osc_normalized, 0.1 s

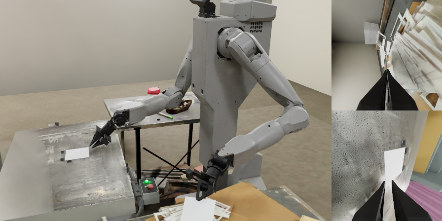R 734 -2 101, 70 -12 -70, 70 -9 71, 16. L 418 656 117, 74 55 -39, -24 -33 -91, 2. Base. Camera 947 1769 932, -31 -89 -34, -94 33 0

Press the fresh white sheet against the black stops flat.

[0.065, -0.021, 0.015, 0.015, 0.020, 0.017, 0.89, 0.000, 0.000, 0.000, 0.000, 0.000, 0.000, 1.00, 0.000, 0.000, 0.000]
